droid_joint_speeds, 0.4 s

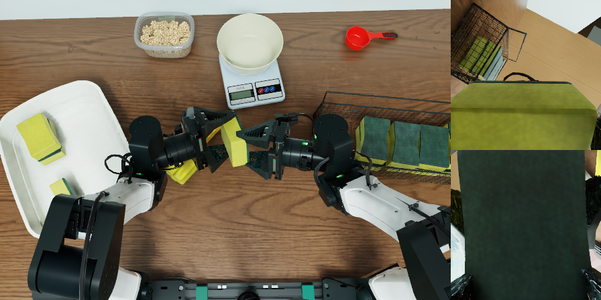R joints 24 89 33 41 -53 104, 290 20 193, 23 96 -16, -47 -4 -88, 56. L joints -11 93 30 50 57 -104, 329 44 172, 37 -92 -14, 45 4 89, 82. Camera 17 26 915, 34 3 -94, -1 -100 -4

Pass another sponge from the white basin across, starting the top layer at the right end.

[-0.04, -0.03, 0.01, -0.09, -0.05, -0.08, 0.44, 0.25, -0.28, -0.13, -0.31, 0.15, 0.21, 0.10]
